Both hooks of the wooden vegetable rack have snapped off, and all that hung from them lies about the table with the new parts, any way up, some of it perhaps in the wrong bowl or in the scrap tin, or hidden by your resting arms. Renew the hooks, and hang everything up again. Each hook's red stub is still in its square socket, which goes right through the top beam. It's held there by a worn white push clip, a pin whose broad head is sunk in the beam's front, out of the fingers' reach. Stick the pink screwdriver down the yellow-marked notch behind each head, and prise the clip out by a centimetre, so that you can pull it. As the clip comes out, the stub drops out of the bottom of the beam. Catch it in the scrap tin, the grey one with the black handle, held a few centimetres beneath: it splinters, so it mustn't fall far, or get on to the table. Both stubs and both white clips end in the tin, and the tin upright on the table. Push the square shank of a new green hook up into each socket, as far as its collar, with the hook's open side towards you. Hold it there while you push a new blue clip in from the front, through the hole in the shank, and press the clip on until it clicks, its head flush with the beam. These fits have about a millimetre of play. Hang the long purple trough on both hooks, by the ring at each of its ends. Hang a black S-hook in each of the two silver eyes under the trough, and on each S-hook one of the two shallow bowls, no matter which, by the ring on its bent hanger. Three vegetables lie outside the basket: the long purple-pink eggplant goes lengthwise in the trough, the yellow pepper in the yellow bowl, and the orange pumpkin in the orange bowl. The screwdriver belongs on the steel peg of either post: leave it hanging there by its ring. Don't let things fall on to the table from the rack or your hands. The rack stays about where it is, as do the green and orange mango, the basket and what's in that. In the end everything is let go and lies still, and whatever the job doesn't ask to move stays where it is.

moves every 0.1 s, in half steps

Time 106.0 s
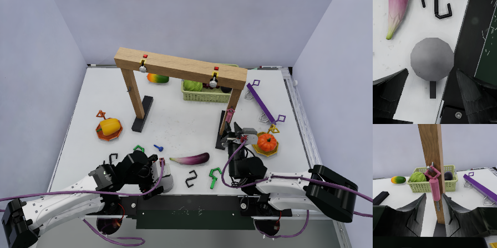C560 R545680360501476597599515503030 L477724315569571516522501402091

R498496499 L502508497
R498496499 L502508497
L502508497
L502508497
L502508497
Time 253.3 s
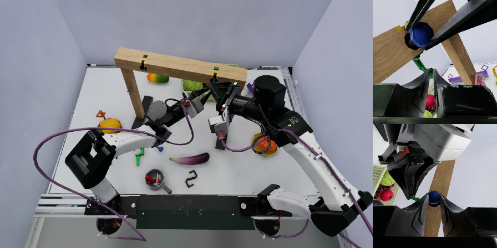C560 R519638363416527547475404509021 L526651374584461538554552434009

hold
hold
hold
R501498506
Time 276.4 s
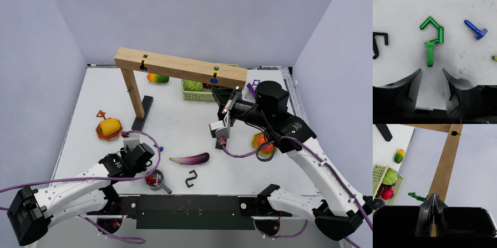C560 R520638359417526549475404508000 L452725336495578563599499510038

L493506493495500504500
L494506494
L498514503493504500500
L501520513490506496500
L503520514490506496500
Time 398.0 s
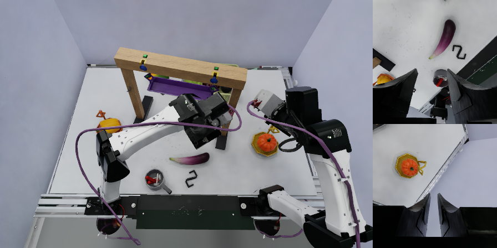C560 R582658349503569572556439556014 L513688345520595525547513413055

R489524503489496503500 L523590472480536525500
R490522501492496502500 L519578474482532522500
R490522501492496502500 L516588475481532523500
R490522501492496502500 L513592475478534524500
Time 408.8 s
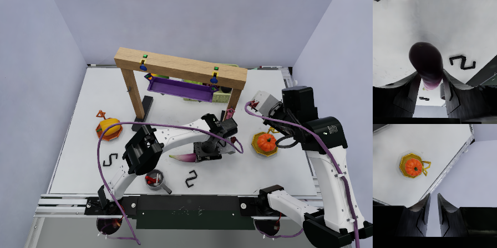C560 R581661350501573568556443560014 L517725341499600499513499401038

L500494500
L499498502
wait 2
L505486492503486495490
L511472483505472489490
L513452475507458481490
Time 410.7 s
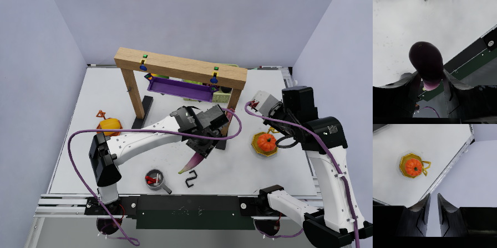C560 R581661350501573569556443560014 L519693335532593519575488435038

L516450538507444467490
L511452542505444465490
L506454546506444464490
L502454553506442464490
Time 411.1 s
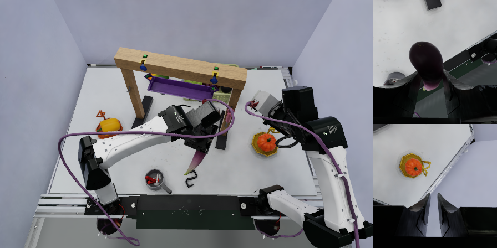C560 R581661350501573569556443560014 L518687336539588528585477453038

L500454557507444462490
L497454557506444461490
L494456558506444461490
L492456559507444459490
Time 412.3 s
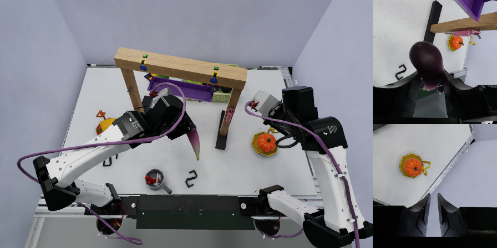C560 R581661350501573569556443560014 L505670349546565560577437509038

L477452566509444456490
L476452565509446456490
L473452566509446456490
L473450566509446456490
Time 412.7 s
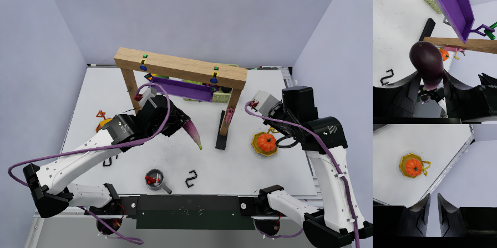C560 R581661350501573569556443560014 L499666353543557570562425523038

L471452565510446457490
L470454564510446457490
L465456563510446457490
L462454564510446454490
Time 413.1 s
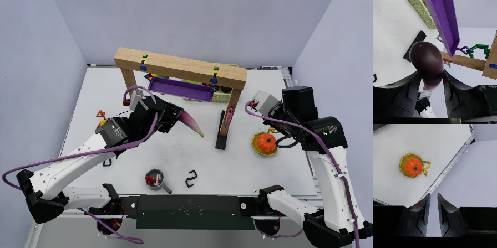C560 R581661350501573569556443560014 L494661357536549579542416533038

L461454565510446454490
L461452565512450455490
L462454564512452455490
L475466562511464467490
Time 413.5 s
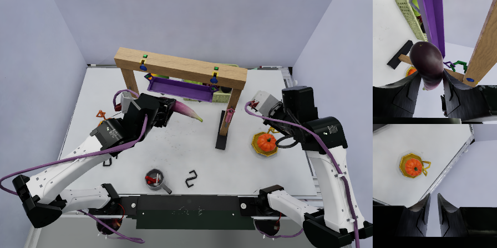C560 R581661350501573569556443560014 L488657363528542587520409537038

L486476557509472478490
L498484553508482486490
L502492549505486492490
L506498551503488495490
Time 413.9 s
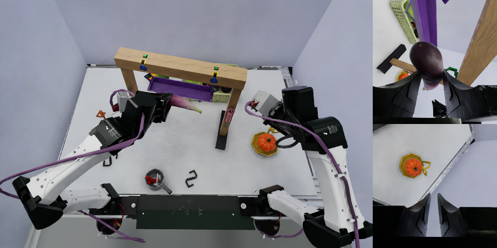C560 R581661350501573569556443560014 L486655366524539589512408537038

L507500549503488495490
L509496546503490495490
L510490537506492494490
L510486532507494493490
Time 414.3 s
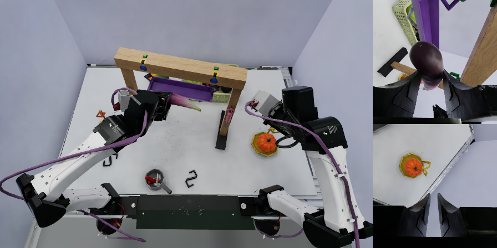C560 R581661350501573569556443560014 L486657369522540589513408538038

L511484528507494493490
L509484527507494493490
L509488527506494494490
L509488527506494494490
L509488527506494494490
L509490527503494495490
L507490526503494495490
L507490526503494495490
L507490526505494496490
L507490526503494495490
L507490526503494495490
L507490526503494495490
L507490526505494496490
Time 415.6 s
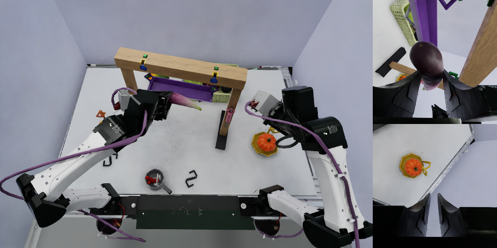C560 R581661350501573569556443560014 L486657369522539589512408537038

L507490526503494495490
L507488523506494494490
L506482520506496494490
L504482519506496494490
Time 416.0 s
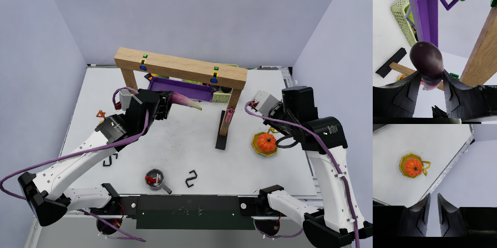C560 R581661350501573569556443560014 L487657370522539589512408538038

L504484519506496494490
L504484519506496494490
L505484518506496494490
L505484518506496494490
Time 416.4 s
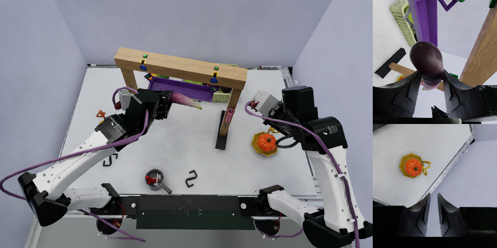C560 R581661350501573569556443560014 L487657370522539590512408537038

L505486518505496496490
L505486518503496495490
L504486517503496495490
L504486517503496495490
L505486518505496496490
L507486516505496496490
L507486516505496496490
L505486518503496495490
L505486518503496495490
L507486516505496496490
L507486516505496496490
L504486517505496496490
L507486516503496495490
L507486516505496496490
L504486517505496496490
L504486517505496496490
L510484525506500494490
L514482535505502492490
L516486546507502493490
L519490552506502494490
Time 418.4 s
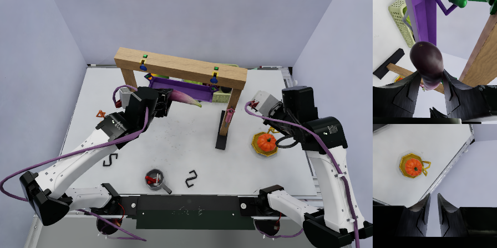C560 R581661350501573569556443560014 L487658373522539589510408538038

L523488554507502497490
L521484553507502497490
L519476545509500496490
L515472540510500495490
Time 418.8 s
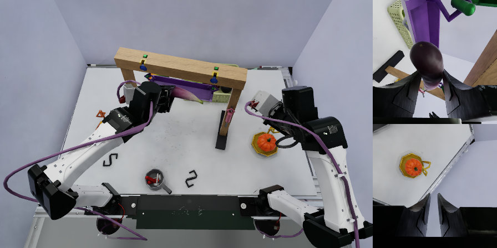C560 R581661350501573569556443560014 L488660379523541589510409539038

L513474536512500496490
L512476538511500497490
L512480538508498498490
L510482537508498498490
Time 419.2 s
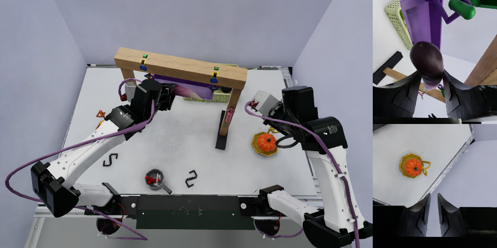C560 R581661350501573569556443560014 L489660381523540589510408539038

L510482537508498498490
L508482533508498498490
L505480529508498498490
L506478525508498498490
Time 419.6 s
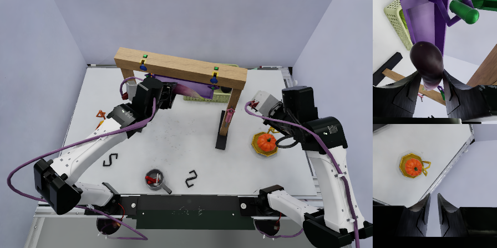C560 R581661350501573569556443560014 L490661383523540589510409539038

L505478522508498498490
L505478522508498498490
L505478522508498498490
L505478522508498498490
L505478522508498498490
L504478524508498498490
L503480521508498498490
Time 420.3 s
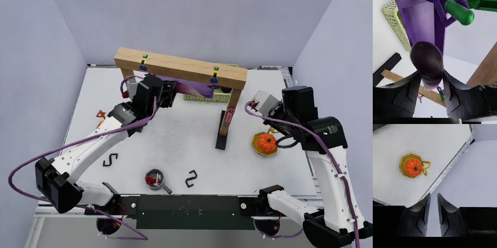C560 R581661350501573569556443560014 L490660384523540589510408538038

L501484513508498498490
L500486507507498497490
L499488506
L499492506
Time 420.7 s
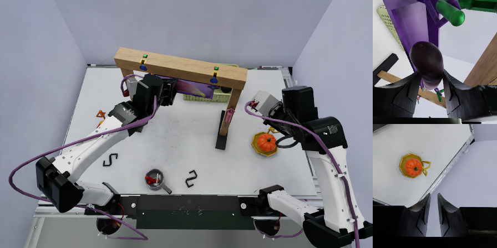C560 R581661350501573569556443560014 L491659385524537590509407536038

L498496503
L498496503
L498498503
L498498503
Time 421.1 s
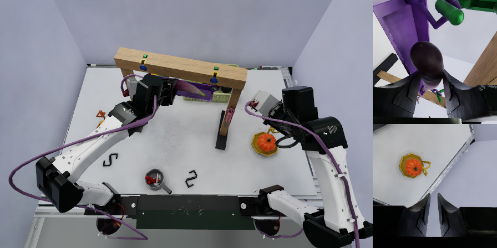C560 R581661350501573569556443560014 L491659385524537590509407536038

L498498503
L498498503
L498498503
L498498503
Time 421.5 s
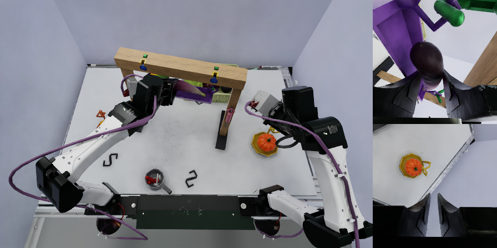C560 R581661350501573569556443560014 L491659385524537590509407536038

L498498503
L496498502
L496498502
hold
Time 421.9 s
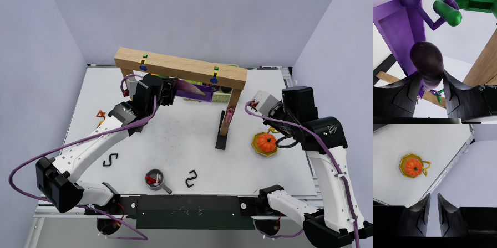C560 R581661350501573569556443560014 L491658385523537590509407536038

hold
hold
hold
hold
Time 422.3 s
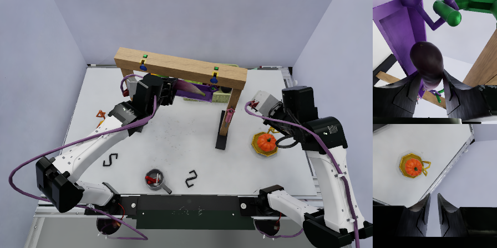C560 R581661350501573569556443560014 L490658385523537590509407536038

hold
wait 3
L500500500500500500514
L500500500500500500509
L500500500500500500509
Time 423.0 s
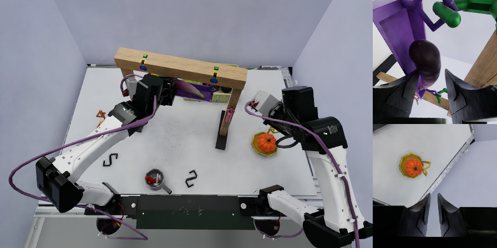C560 R581661350501573569556443560014 L490658386523536590509407535047

hold
hold
hold
R476516497497488508500 L491510473495498504500
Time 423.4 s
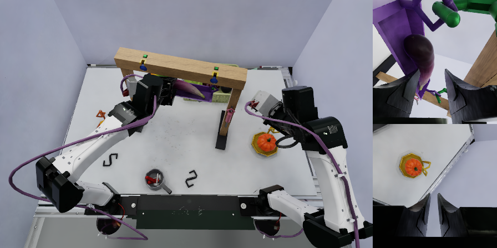C560 R581661350501573569556443560014 L490658386522536590509407535047

R454532495493476515500 L480518445489498507500
R454532495493476515500 L481518443489498507500
R441546489489470517500 L480512433490500505500
R429554489488464519500 L485512434491502506500
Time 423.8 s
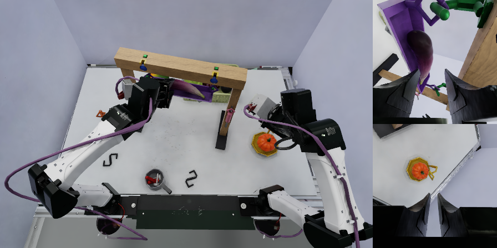C560 R576665349492575566554448566014 L487655380521536591509407535047

R430554487487464518500 L488524443489502507500
R424556485487460520500 L484538447489508517500
R420556485487458520500 L475552454490512524500
R429550486490462520500 L476558459489514526500
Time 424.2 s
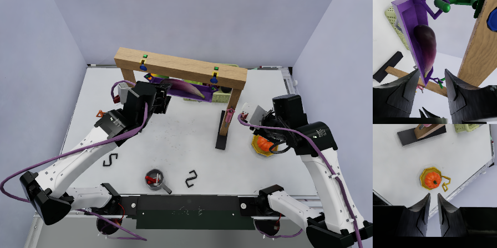C560 R568674346476578557547458578014 L485655374522537590514407535047

R423552483490460520500 L465568457488520535500
R422552482489458521500 L459578456489524540500
R427548480490462520500 L459580460487522539500
R426548479489460521500 L456586458486524541500
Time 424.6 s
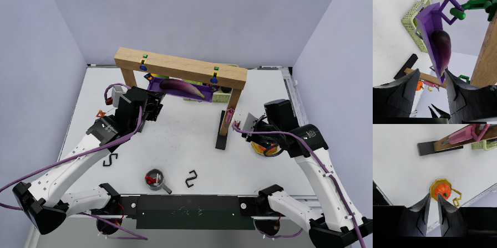C560 R559681344462579548538466586014 L479661370522541588530411534047

R422550477488460523500 L457588456488528542500
R428546476489462521500 L459588460487526539500
R424548474489460521500 L455590455486526541500
R423548473490458524500 L456586454486528541500
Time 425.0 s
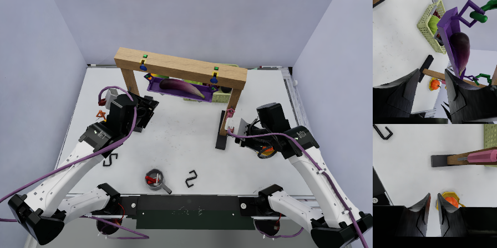C560 R551688341449578537528474593014 L471668366521546586547418533047

R429546474491460522500 L459586456486526538500
R428550469488460523500 L454590452486526541500
R423548468487458525500 L454592452486526541500
R428548469488460523500 L458590455486526538500
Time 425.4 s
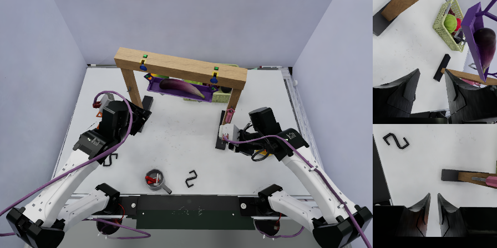C560 R543695338438575524515481597014 L463677362519552583563428530047

R428550464488458523500 L453592454486526538500
R429550463487458525500 L454592452484528540500
R432544462487460525500 L458588455484526537500
R431548459487458525500 L457590452483526539500
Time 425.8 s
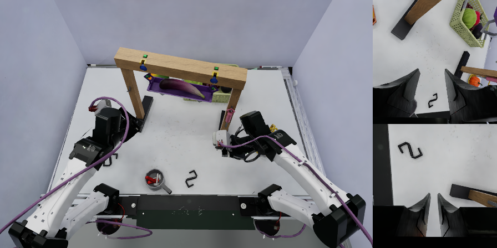C560 R535703335430570510502488599014 L454686358516556581576441526047

R431546456487458528500 L455592451484528540500
R436542455489458526500 L457590452484526537500
R437544453486458526500 L454592450484526537500
R436544451487458528500 L455590451484528537500
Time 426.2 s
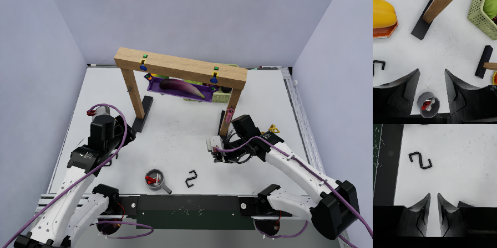C560 R527710331424564495487492599014 L446695354511561579587456522047

R441542451487460528500 L460586451483526534500
R442542445486460526500 L460588451482528536500
R442540445486458529500 L459588448482528536500
R448538444486460526500 L461584452483526534500
